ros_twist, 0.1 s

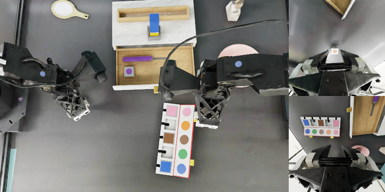R -14 -129 128, -5 3 -100, 99 -10 -5, 41. L 6 226 36, 0 0 -100, -81 -59 0, 49. Camera -164 -9 804, 23 4 -97, 3 -100 -4

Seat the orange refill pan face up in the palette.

right_twist: {linear: {x: 0.000, y: 0.000, z: 0.000}, angular: {x: 0.00, y: 0.00, z: 0.00}}
right_gripper: {position: 0.042}
left_twist: {linear: {x: -0.004, y: -0.008, z: 0.000}, angular: {x: 0.01, y: 0.01, z: 0.04}}
left_gripper: {position: 0.047}
